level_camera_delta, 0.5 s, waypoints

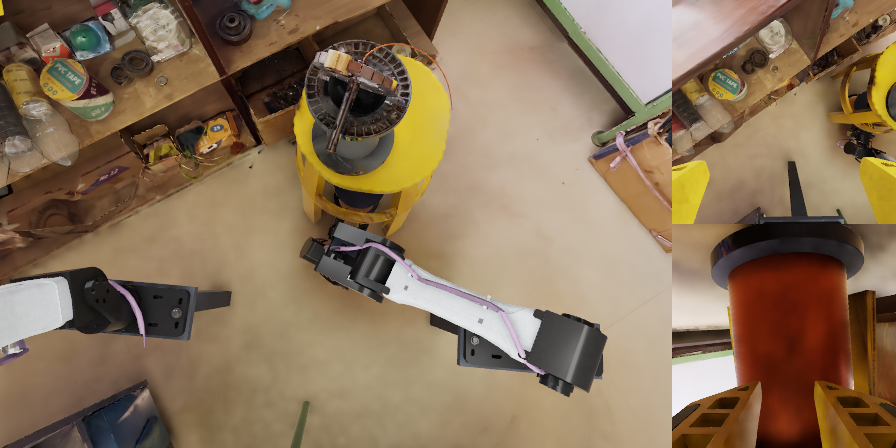R 49 938 202, 24 41 88, -95 -6 29, 33. L -346 257 247, 4 90 43, 100 -1 -7, 94. Camera 1041, 0 98 18, 100 0 0

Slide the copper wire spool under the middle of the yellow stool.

R485474531511508508499 L500500500
